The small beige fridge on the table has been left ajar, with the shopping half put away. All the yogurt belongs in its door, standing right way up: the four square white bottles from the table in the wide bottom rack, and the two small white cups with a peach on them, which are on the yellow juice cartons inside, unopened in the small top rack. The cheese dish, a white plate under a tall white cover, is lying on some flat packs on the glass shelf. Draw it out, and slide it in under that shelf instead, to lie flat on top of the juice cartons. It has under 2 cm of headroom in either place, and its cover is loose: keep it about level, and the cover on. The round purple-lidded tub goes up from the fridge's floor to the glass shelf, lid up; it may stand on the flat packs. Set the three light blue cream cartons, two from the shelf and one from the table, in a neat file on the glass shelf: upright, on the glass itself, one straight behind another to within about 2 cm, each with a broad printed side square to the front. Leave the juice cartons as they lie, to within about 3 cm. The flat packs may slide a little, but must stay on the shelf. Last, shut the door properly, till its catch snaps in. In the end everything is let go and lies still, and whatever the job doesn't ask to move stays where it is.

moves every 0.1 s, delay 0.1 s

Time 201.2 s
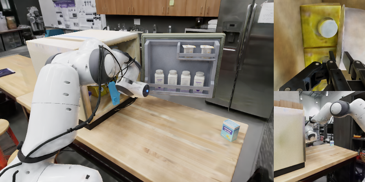C526 R448617515429517568488401512022e457542377

R528485464504497497500
R527482462507495494500
R521483466507495494500
R518480472511494491500
R513479478515493488500
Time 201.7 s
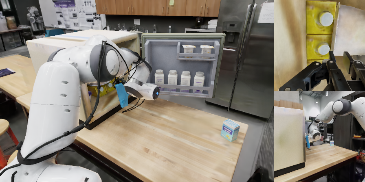C526 R460614508429515569486401507022e461538373

R509477483519492485500
R507477486521491484500
R507477488522491484500
R508477490523491483500
R509476492523491483500
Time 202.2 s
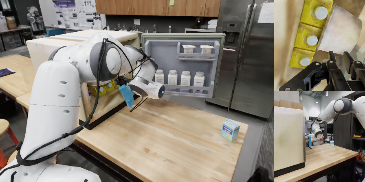C526 R464606504427509568470407481022e463536371

R509476494523491483500
R508475496523491483500
R507476497523491482500
R507476498523492482500
R506477499524492482500
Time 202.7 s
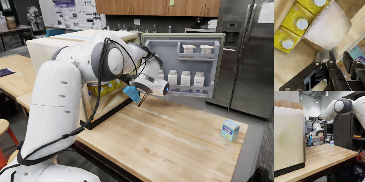C526 R468597503424503565456423453022e465536370

R506477499524492483500
R506477500524492483500
R505478501524493483500
R505479502524493483500
R504479503524493483500
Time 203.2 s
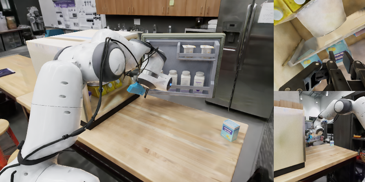C526 R469588503422498563448446433022e466536369

R503479504524494483500
R501479506524494484500
R498479508525494484500
R488481514521494486500
R482485518518495488500
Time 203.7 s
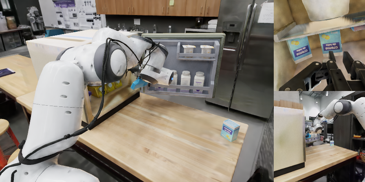C526 R469579505419494559443478420022e467537370

R477488520514495491500
R479492518510496493500
R482496518507497495500e501510510
R486498517504499496500e501509508
R489499516503500497500
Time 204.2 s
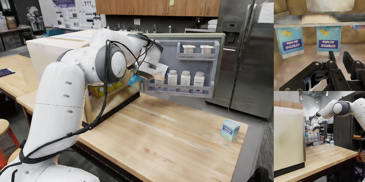C526 R462574509416492554446496416022e466539372

R492499513502500497500
R495499512502499497500
R495500511502499497500
R495500512502500497500
R493501512
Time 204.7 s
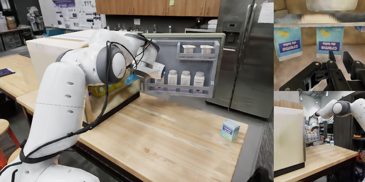C526 R458573512416492554446498416022e466539373

R495501511
R497500509
R499500508
R499501508
R499501508
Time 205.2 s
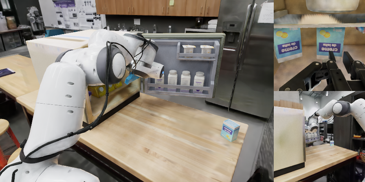C526 R457573513416492554446498416022e465540374

R499501508
R499501507
R499501505
R500501503
hold
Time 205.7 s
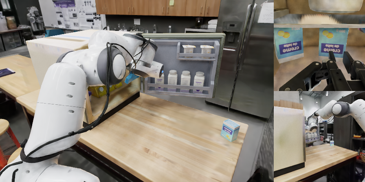C526 R456573515416493554446500416022e465541375

hold
R501501498
R501501498
R500500498
R499500498
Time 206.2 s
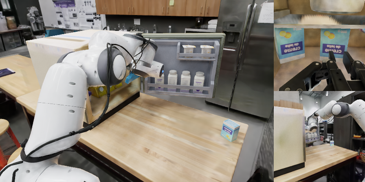C526 R457573515416493554446500416022e465541375

R499500498
R499500498
R499500498
R500500498
R500500498
R500500498
R500500498
R499500498
R499500498
R499500498
R496499500499500501540
R493499502499500501540
R490499504499501501540
R489498506499502501540
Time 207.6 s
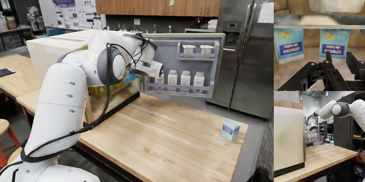C526 R456574515416493554446500416032e465541375

R489498508499503501540
R489497510500504501537
R488495511500504501528
R487493513500505501519
R485492515501505502511
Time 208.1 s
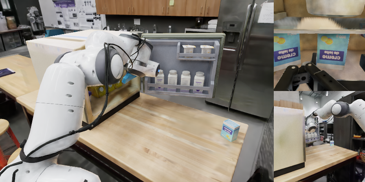C526 R451575517416495554446500416076e463541376

R485491515501504502500
R487491515501504503500
R493492512501504502500
R496492512501504503500
R496492512501503503500
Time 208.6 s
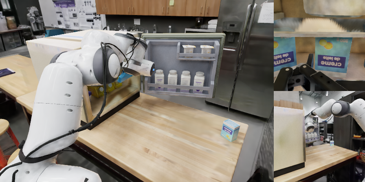C526 R445574520417496555445500417087e461541376

R495492513501503503500
R494492514501503502500
R494493515501503502500
R495493515501503503500
R498494513501503503500
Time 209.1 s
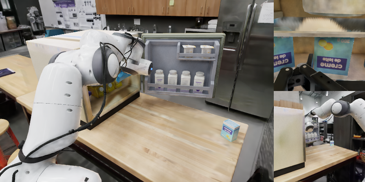C526 R443573521417496556444501417087e460541376

R500495512501503503500
R502496511500503503500
R502496511500503503500
R502496511501503503500
R502496511501502503500
R501497509500502502500
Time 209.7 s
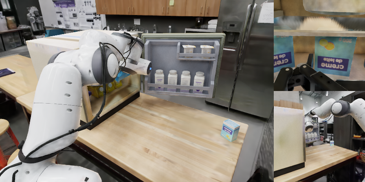C526 R442573522418495557443501418087e459541376

R502499507
R502500504
R502499502
hold
hold
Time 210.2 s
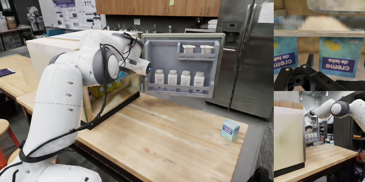C526 R442572525419494558442500418087e459542377

hold
hold
hold
hold
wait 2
R499501499500499500460
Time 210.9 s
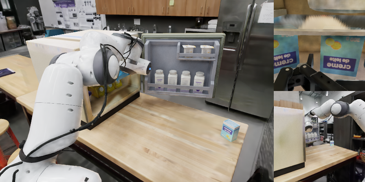C526 R443572525419494558442500419087e460542377

R499501499500499500460
R500501499500499500460
R500501499500500500460
R500501499500500500460
R500501499500500500460
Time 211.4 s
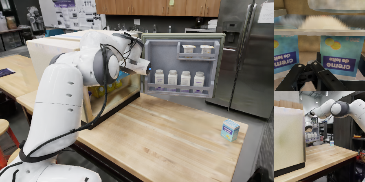C526 R443572525419493558442499419062e460543377

R499501499500499500460
R499500499500499500460
R499500499
R499501499
R499500499
R499500499
R494498499500502500490
R488495500500504500490
R483495501500506500490
R481496502500508499490
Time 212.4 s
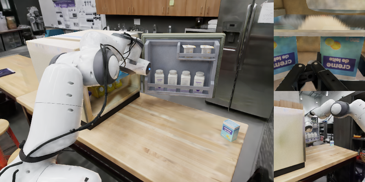C526 R441572525419493558442499418062e459542377

R481496501500509499490
R484496499501509499490
R488496497501508499490
R492498495501507499490
R493499495501507499490
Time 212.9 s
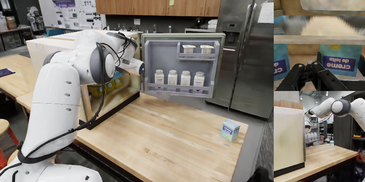C526 R435572527421493561439498421062e456541377

R493501495501508499490
R492502495501507499490
R493502495501506498490
R495502494501505498490
R497502494500505498490
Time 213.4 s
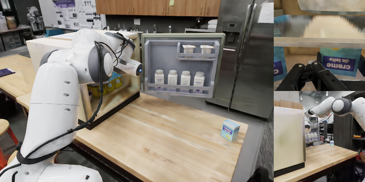C526 R434572527423493563436499423062e455540376

R498502494500505498490
R498502494500505498490
R498502494500505498490
R498502494500504499490
R499502495
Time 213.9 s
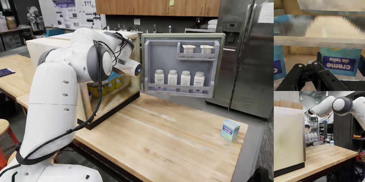C526 R433572527425493565434500425062e455539375

R500502496
R502502498
R502502499
R502502501
R501502501
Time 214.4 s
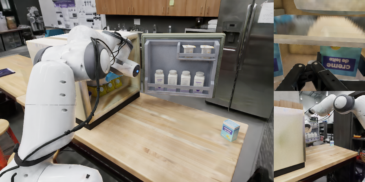C526 R433572526426493567433500426062e454536373

R501502501
R501502501
R501502501
R501502501
R501502501
R501502501
R501502501
R500502501
R499502501
R499502501
R499502501
R499502501
R499502501500500500514
R499502502500500500512
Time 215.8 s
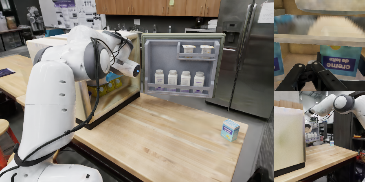C526 R433572526426493567433500426062e454537373

R499502502500500500512
R499500501500500500506
R499495501
R499491500
R499491500
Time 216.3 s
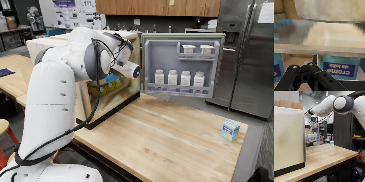C526 R433574526426494567433499426073e454537374

R499493500
R499495499
R499498499
hold
R509499490
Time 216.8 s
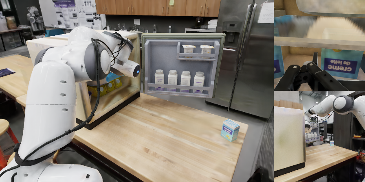C526 R433573526426493567433500426073e454537373

R519498482
R531498474
R540500467499502500500
R533501470
R532504480499507499500
R531505491499511499500
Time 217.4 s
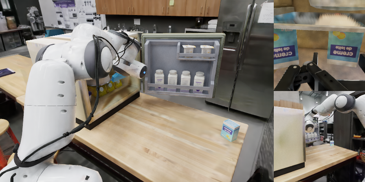C526 R443571522428492568431499427073e456535371

R533507502499516499500
R535507510499520499500
R526506508499516499500
R522506508499515499500
R519505508499513499500
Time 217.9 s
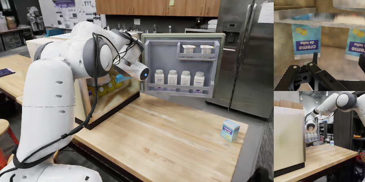C526 R455571524440492580420500440073e457533368

R518505508499513499500
R516505507499512499500
R514504506499511499500
R513504506499509499500
R512503505499508499500
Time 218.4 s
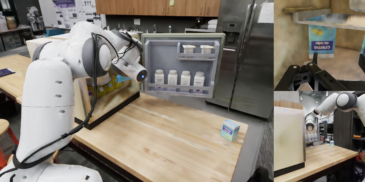C526 R461572527451492587413500450073e456533368

R512503506499508499500
R512502507499508499500
R510502507499507499500
R507503505499506499500
R505503504499504499500
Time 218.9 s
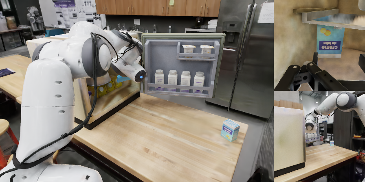C526 R464572529456492589410500456073e456533368

R504504503499504499500
R504504503499503499500
R504504503499503499500
R502503503
R501502502
